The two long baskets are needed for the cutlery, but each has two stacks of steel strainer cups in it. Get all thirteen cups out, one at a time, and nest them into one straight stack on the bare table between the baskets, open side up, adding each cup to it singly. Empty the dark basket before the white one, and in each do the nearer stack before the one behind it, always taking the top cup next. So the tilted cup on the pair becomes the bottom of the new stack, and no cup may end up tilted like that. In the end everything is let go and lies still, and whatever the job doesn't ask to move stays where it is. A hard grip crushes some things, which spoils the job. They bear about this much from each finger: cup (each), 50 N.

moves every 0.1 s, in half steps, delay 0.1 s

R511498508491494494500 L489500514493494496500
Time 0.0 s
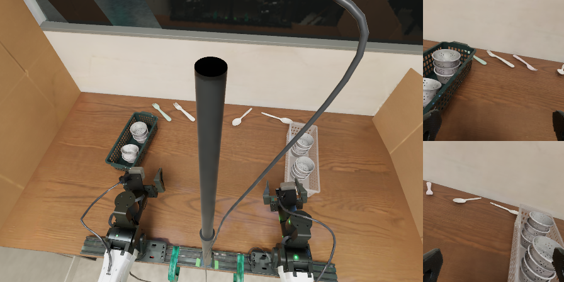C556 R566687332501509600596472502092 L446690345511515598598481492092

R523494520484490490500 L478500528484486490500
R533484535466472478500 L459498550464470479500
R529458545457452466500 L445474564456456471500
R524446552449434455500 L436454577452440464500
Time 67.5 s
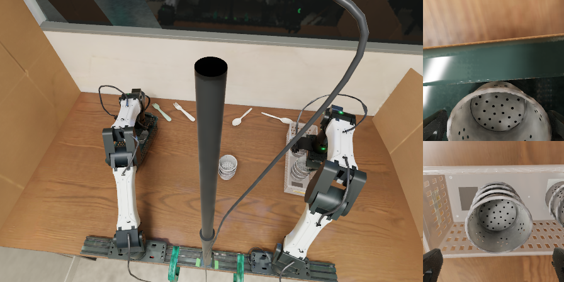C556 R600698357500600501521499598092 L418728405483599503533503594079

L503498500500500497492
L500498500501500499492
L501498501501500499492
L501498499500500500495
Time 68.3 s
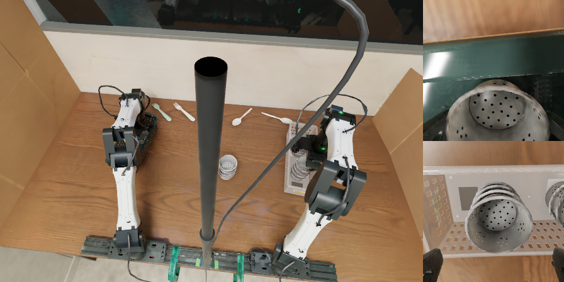C556 R600698357500600501521499598092 L418727405484599503533502594074

L516328518530510504500
L530298521534520505500
L586324512527542504500
L639366505518562504500
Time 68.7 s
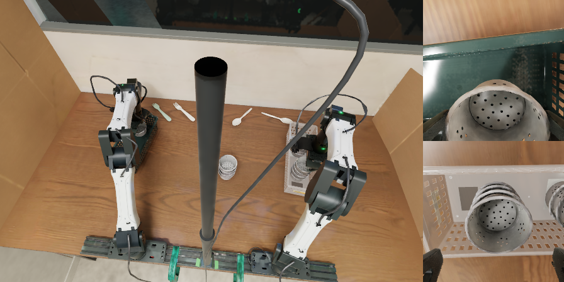C556 R600698357500600501521499598092 L420706406484598513538494592074

L689418484504584504500
L705446472499596504500
L692452453499604504500
L679454441496608504500
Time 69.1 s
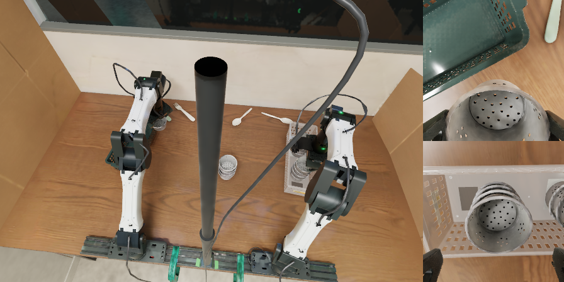C556 R600698357500600501521499598092 L452700403490598516576497565074

L669452431501612504500
L669452425507616501500
L663452414510614499500
L662450410511612497500
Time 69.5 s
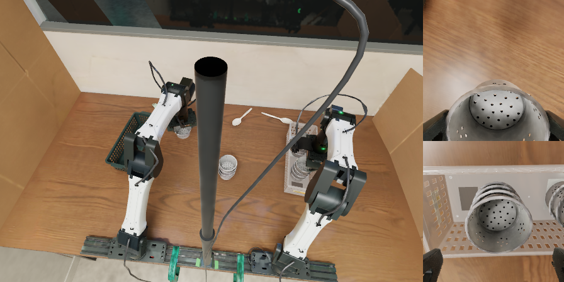C556 R600698357500600501521499598092 L475699394497599516598500521074

L655452400511604497500
L651456396513596496500
L642462393511576494500
L635464394510560496500
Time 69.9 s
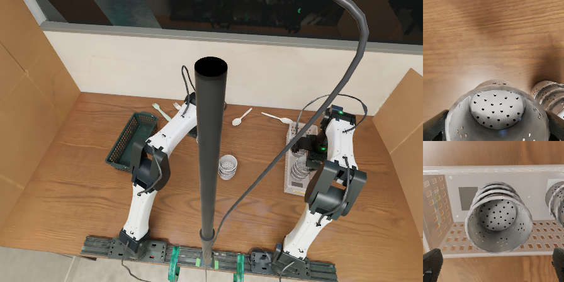C556 R600698357500600501521499598092 L504696377508598516593499464074

L608486410507536496500
L584504426506518497500
L552510450506506497500
L534506466
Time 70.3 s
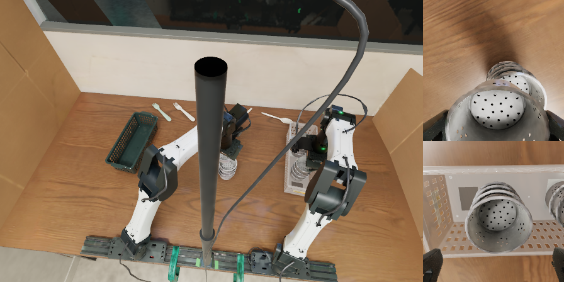C556 R600698357500600501521499598092 L520699364510598514586499448074

L518494481506496497500
L511480489506496497500
L508474494507498496500
L508474494507500496500
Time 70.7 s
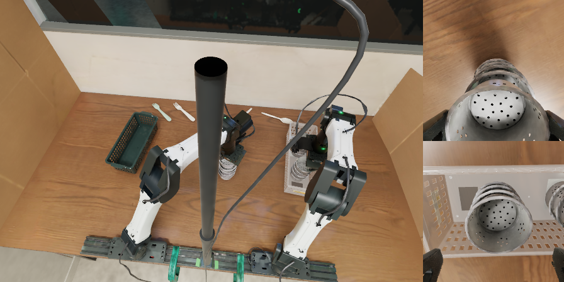C556 R600698357500600501521499598092 L521702362510599513586498449074

L508474494508500497500
L508474494508500497500
L507474496507500496500
L504478499507500496500
L501484501
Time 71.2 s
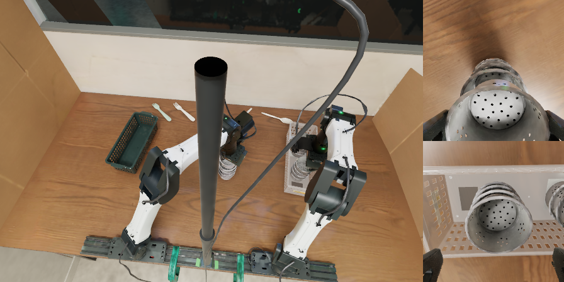C556 R600698357500600501521499598092 L522699362511598516586498449074

L500496500
L499506499
L499506499
hold
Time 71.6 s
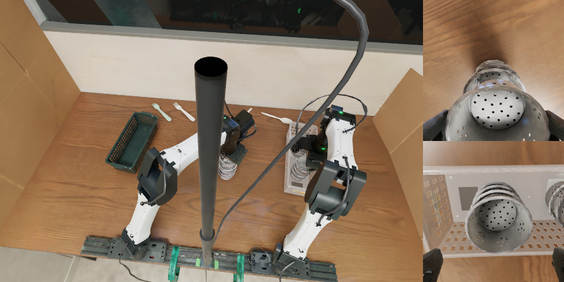C556 R600698357500600501521499598092 L522698362512598517586499449074

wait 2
L500508500499500501500
L500514500497500503500
L500516500
L500522500496500504500
L500528500494500506500
L500530500494500506500
L500536500493500507500
L500542500492500509500
L500546500492500509500
L500550500492500511500
L500552500492500511500
L500552500490500510500
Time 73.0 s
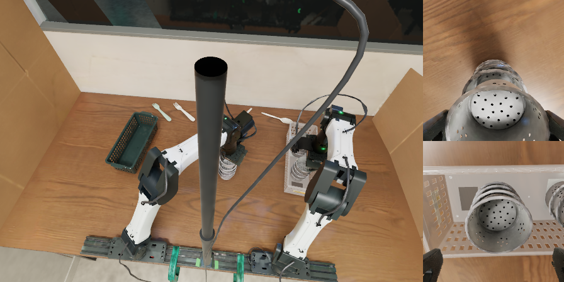C556 R600698357501600501521499598092 L522700362510598516586500449074

L500550500490500510500
L500550500490500510500
L500548500490500510500
L499548499490500510500
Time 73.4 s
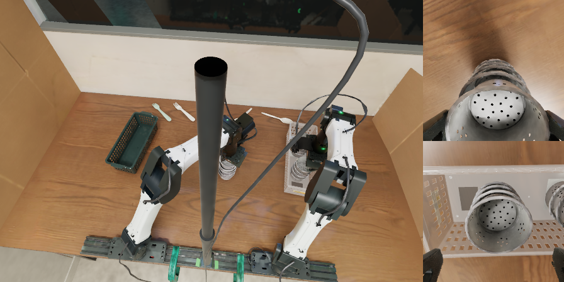C556 R600698357501600501521499598092 L522704362508599514586500449074

L499546499492500509500
L499544499492500509500
L499548499490500510500
L499554499490500510500
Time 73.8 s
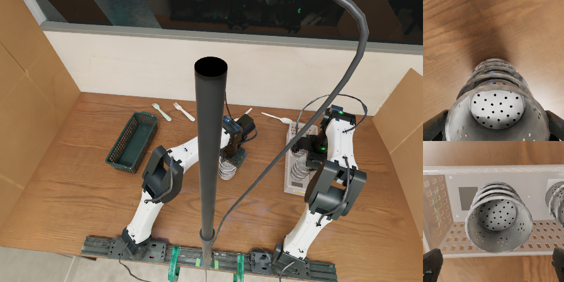C556 R600698357501600501521499598092 L522705362507599513586501449074

L499552499490500510500
L497558497489500511500
L500500500500500500500
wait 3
L500502500500500500518
L500502500499500501518
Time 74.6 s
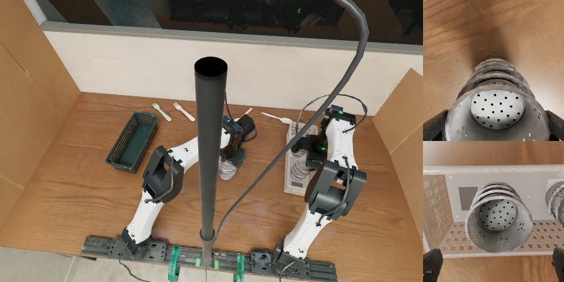C556 R600698357501600501521499598092 L522705362507599513586501449081

L500502500499500501511
hold
L506482506501500499500
L511462511504500496500
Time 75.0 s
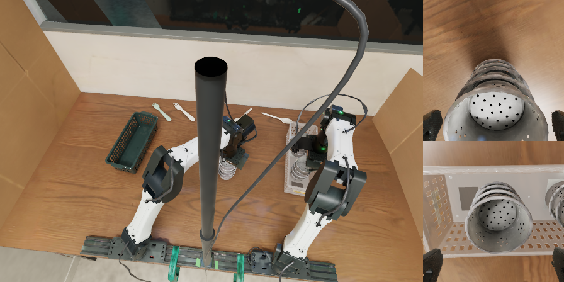C556 R600698357501600501521499598092 L522705362507599513586501449091

L509434517506500494500
L500420520
L454444544501492499500
L413478569500482500500
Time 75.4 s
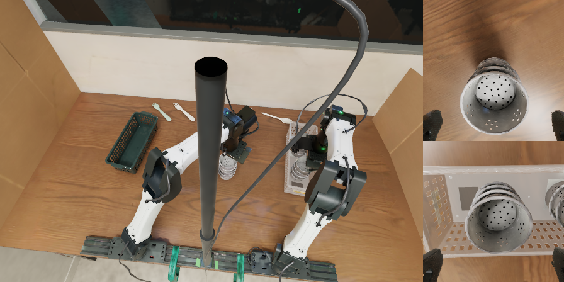C556 R600698357501600501521499598092 L523691363511598517586499450091

L359510552494472506500
L330512521493466504500
L333496484497462500500
L341484467503458497500
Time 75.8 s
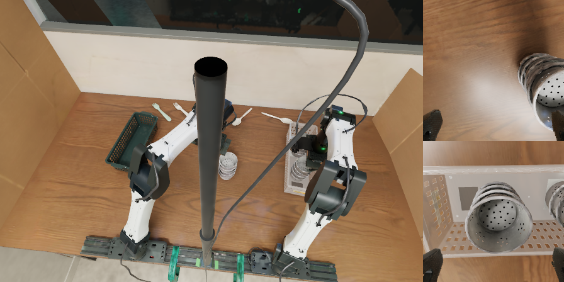C556 R600698357501600501521499598092 L497695368503599514594502466091

L350490453501454499500
L351500446500450500500
L361504439500450500500
L369502436500450500500
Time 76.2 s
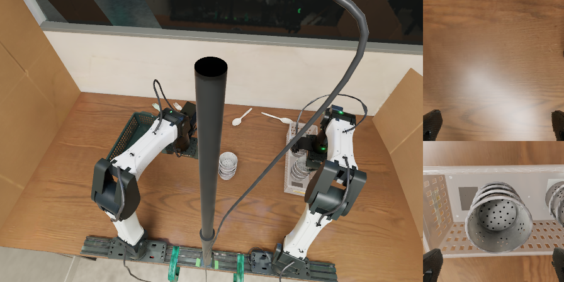C556 R600698357501600501521499598092 L472693358500599514600501490091

L384500430501456499500
L391502426501460499500
L408504434500474500500
L422506445499484501500
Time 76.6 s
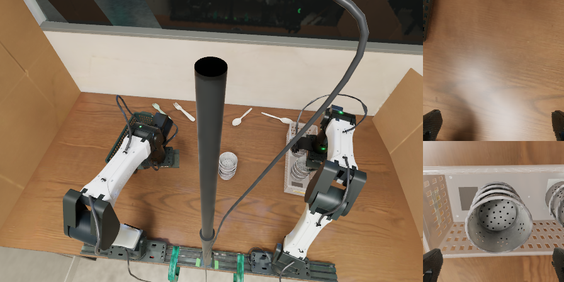C556 R600698357501600501521499598092 L454692346498599517599500512091

L445510468496494501500
L459512482
L477510492494502500500
L487508493494502500500
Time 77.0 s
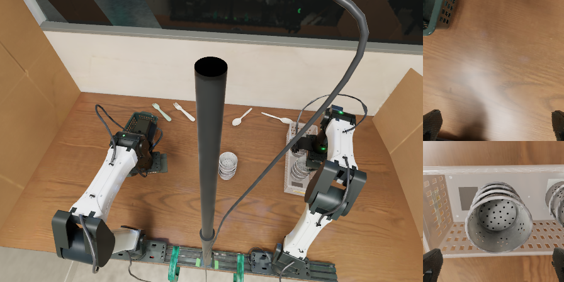C556 R600698357501600501521499598092 L447692343496598517599501516091

L493506493
L493506493
L493506493
L493506493
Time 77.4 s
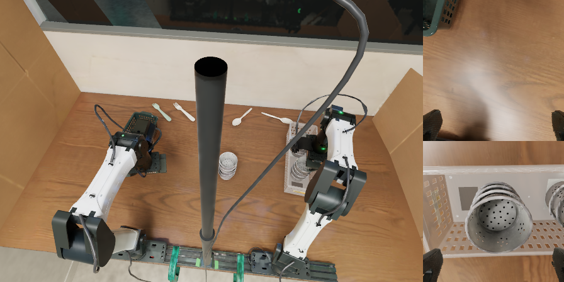C556 R600698357501600501521499598092 L446692343496598517599501516091

L497506494
L500504494
L500504497
hold
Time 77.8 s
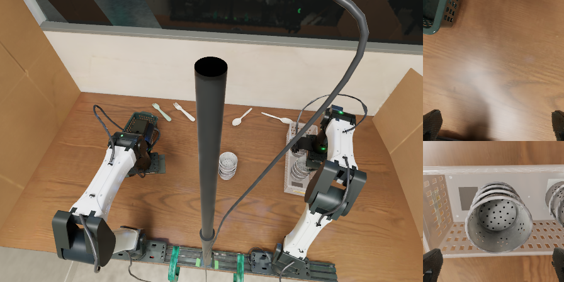C556 R600698357501600501521499598092 L445693342496599516599502515091

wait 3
R501514501499500504500
R501528504499500507500
R503550506497500514500
R499574504496500521500
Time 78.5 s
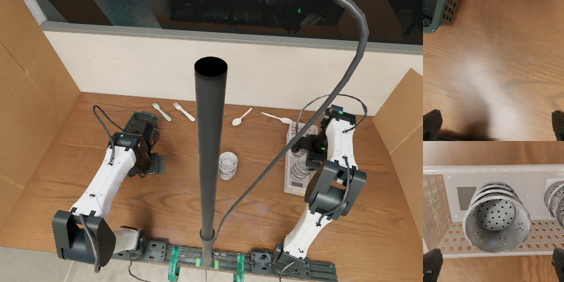C556 R600699358500600502521498598092 L446693342496599516599501515091

R496574499493500521500
R493560496494500517500
R490536499499498513495
R491522497500498508495
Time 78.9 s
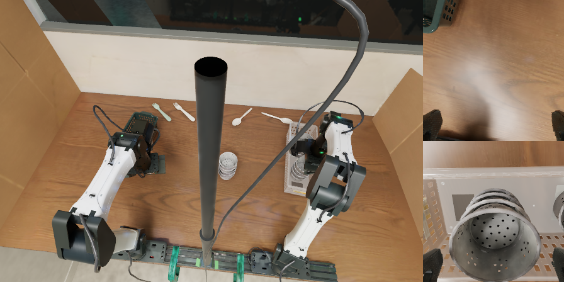C556 R601708358494600499521502598090 L446693342496599516599501515091

R494518497499498507492
R494514497499500507492
R494514497499500507492
R496514499499500507492
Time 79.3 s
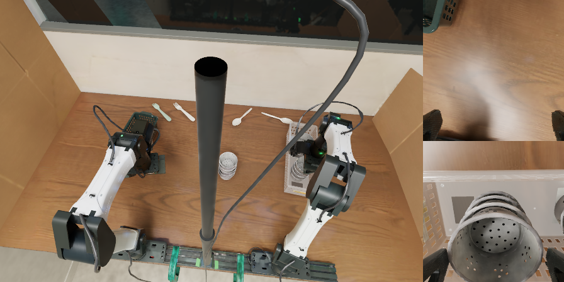C556 R600708358494600499521502598080 L446693342496599516599501515091

R497512497500500506492
R499510499499500504492
R497508497500500503492
R499508499499500501495
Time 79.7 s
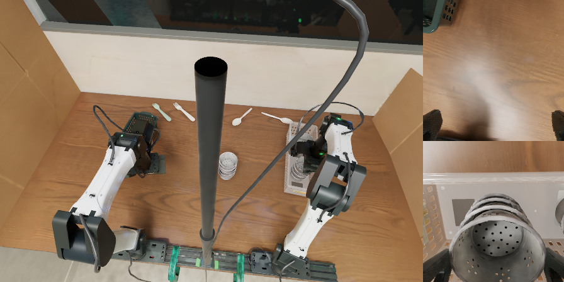C556 R600709358492600500521502598074 L446693342496599516599501515091

R497508497499500501495
R501482507503500500506
R504456516507500499500
R499422518507500499500
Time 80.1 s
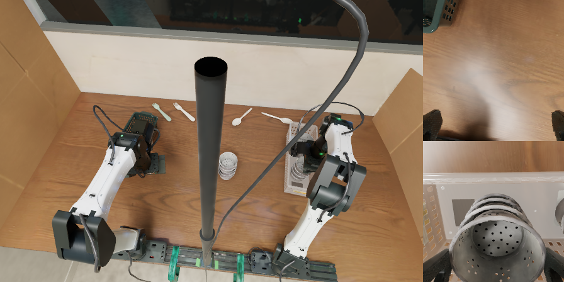C556 R600708358491600499521502598074 L446693342496599516599501515091

R493390524508500497500
R454394539511514497500
R416412549510528499500
R373436546506546503500
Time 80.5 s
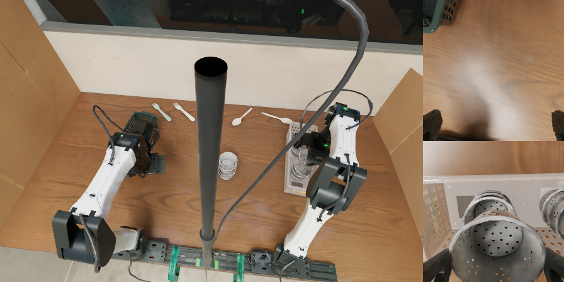C556 R595695362491600501524501597074 L446693342496599516599501515091

R359446543506562506500
R359452529507576507500
R359446521507586507500
R356440507510590507500
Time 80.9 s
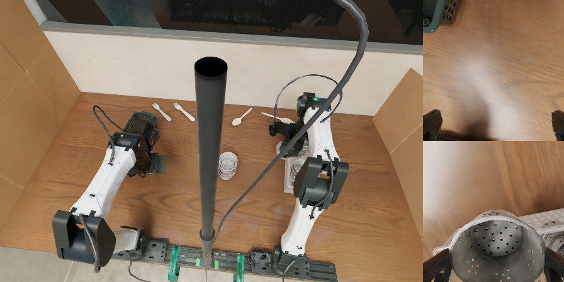C556 R572693367490599501548504588074 L446693342496599516599501515091

R354434500513592507500
R356436484513588507500
R360440477511584506500
R370454467509572503500
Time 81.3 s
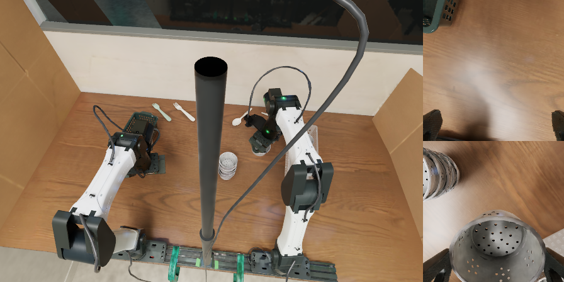C556 R546688366489599507576504565074 L446693342496599516599501515091

R378460464510560501500
R409482467510546499500
R432498472508532497500
R463502480507524496500
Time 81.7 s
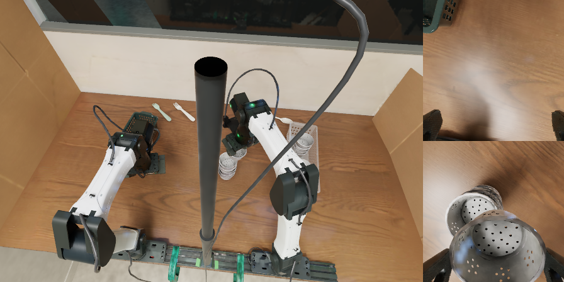C556 R526690360489599508587505550074 L446693342496599516599501515091

R480500486508518494500
R493488493510512496500
R500476497510508496500
R503468503511506497500
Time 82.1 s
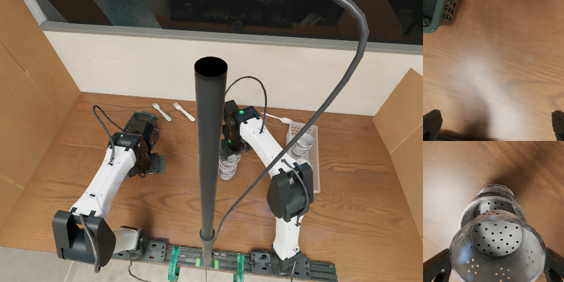C556 R523694358491599507589505545074 L446693342496599516599501515091

R503466503513504498500
R503466503513504498500
R503466503513504498500
R501468501513502498500
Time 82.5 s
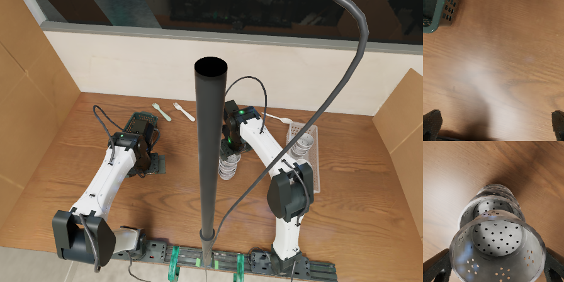C556 R523693358492599508590503544074 L446693342496599515599501515091

R500474503508502500500
R500486503
R499496504
R499496504
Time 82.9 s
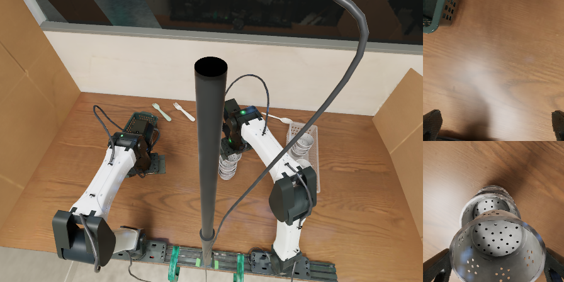C556 R524690358493599512590501543074 L446693342496599515599501515091

R497496503
R497496503
hold
hold
hold
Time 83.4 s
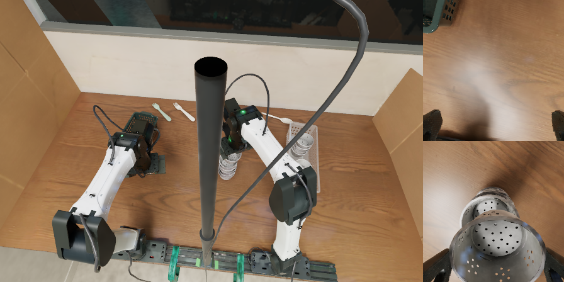C556 R523689359493599513590501543074 L446693342496599515599501515091

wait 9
R493506499
R486510497497500497500
R486518497
R492526500
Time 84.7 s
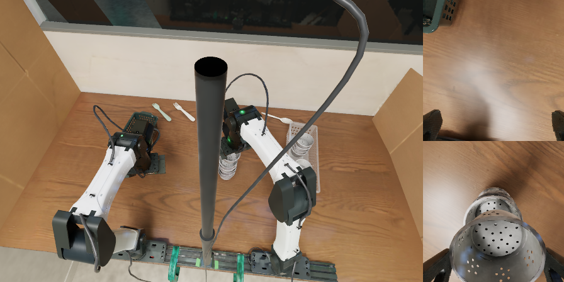C556 R522689358492599513590501544074 L446693342496599515599501515091

R500526503
R503526503
R504526501494502497500
R504526501494502497500
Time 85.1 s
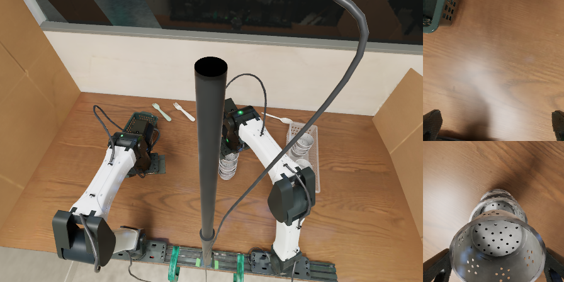C556 R521689358492599513590501544074 L446693342496599515599501515091

R504526501494502497500
R506522500
R506516497
R504508499
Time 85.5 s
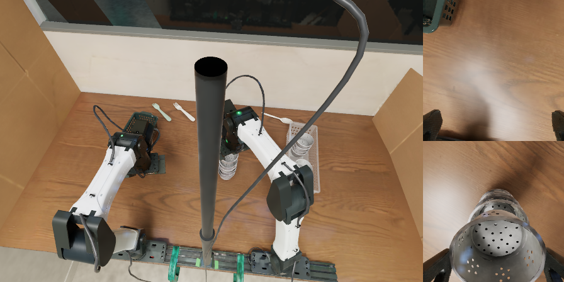C556 R521692358493599511590502544074 L446693342496599515599501515091

R503504500
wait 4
R500506500499500499500
R500512500497500497500
R503514500
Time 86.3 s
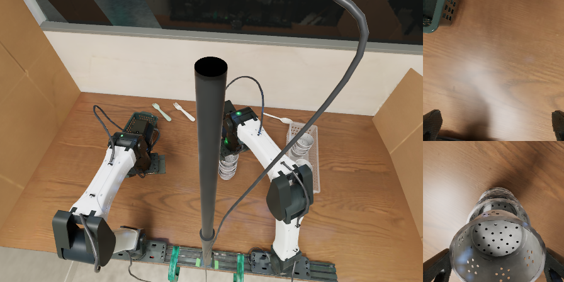C556 R521693358493599510590502543074 L446693342496599515599501515091

R503516500496500496500
R501516501496500496500
R501514501
R501512501497500497500
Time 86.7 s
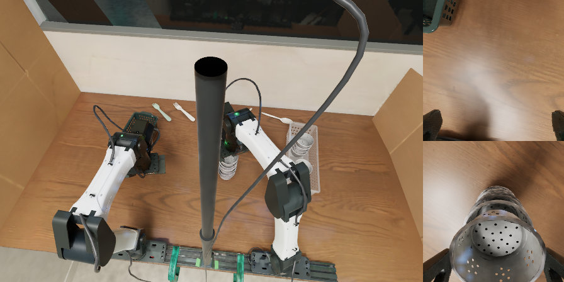C556 R521696358495600507590501543074 L446693342496599515599501515091

R501510501497500497500
R501512501
R501514501494500497500
R501514501
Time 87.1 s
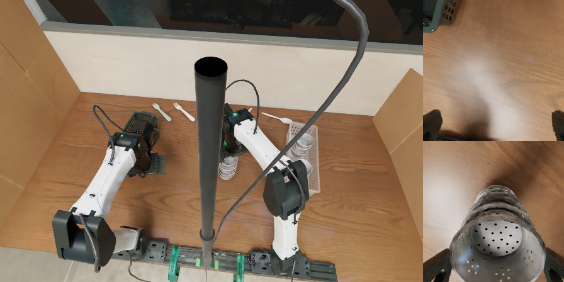C556 R521698358496600506590501543074 L446693342496599515599501515091

R501516501
R500500500500500500500
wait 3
R500500500500500500518
R500500500500500500518
R500500500500500500511
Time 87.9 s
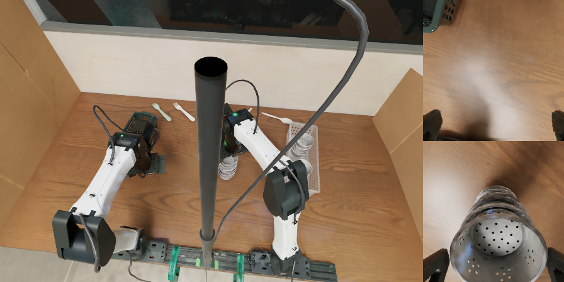C556 R521698359496600506590501543091 L446693342496599515599501515091

hold
R500488500
R500476500
R506444503
R507414513
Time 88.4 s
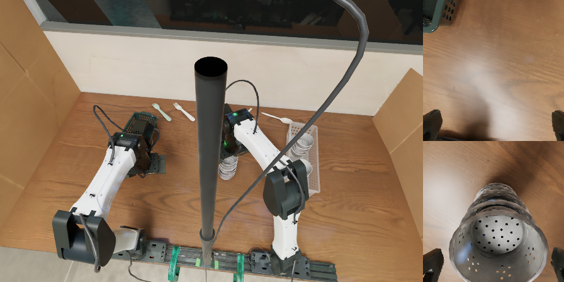C556 R522697357497600503590501543091 L446693342496599515599501515091

R544422535509488506500
R587448552509476506500
R625482547504460504500
R635494540504444504500
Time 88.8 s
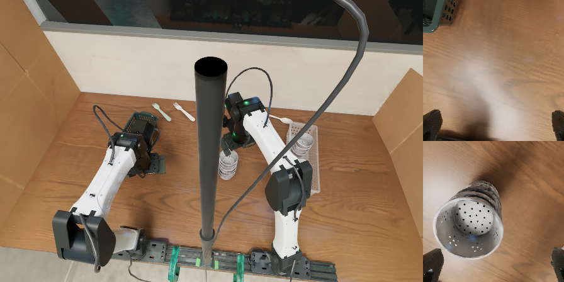C556 R535688364497600505589500546091 L446693342496599515599501515091

R632502523503428506500
R629510512504418507500
R629510500506412508500
R627508493506410508500
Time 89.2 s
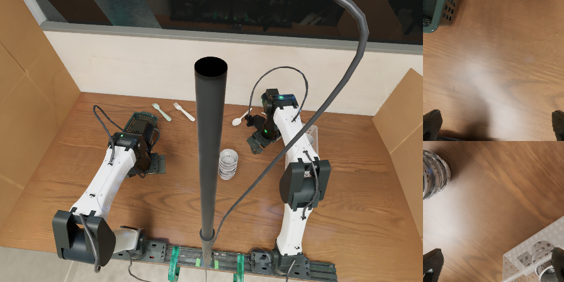C556 R560692367494600503572502569091 L446693342496599515599501515091

R624504485507410510500
R621506479507412510500
R619516468504420510500
R616524462504428510500
